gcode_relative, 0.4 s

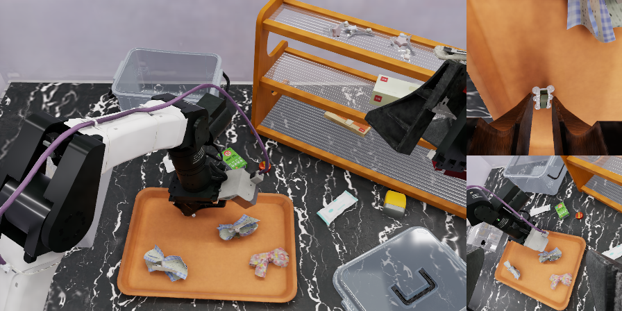R 262 -205 362, 88 43 -21, 28 -82 -49, 92. L 365 81 17, -4 -17 -98, -98 19 1, 16. Camera -115 -3 734, 65 0 -76, 1 -100 0

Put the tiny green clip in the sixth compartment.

T2 G91 G1 X-0.6 Y0.4 Z40.1 A-0.2 B0.3 C0.3 S9.5
